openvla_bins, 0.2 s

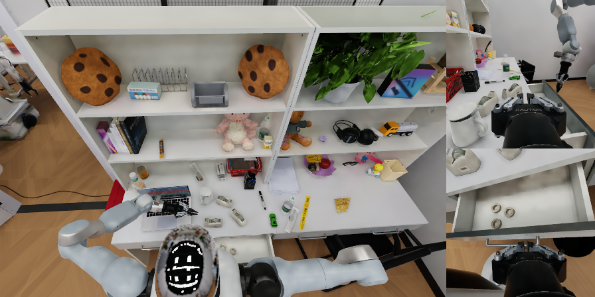R 159 684 1150, -35 32 88, 93 19 31, 8. L -153 369 1171, 96 24 16, -8 75 -65, 11. Camera 1288, 2 -66 -75

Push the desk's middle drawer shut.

128 131 132 128 128 128 19 128 128 128 128 128 128 25
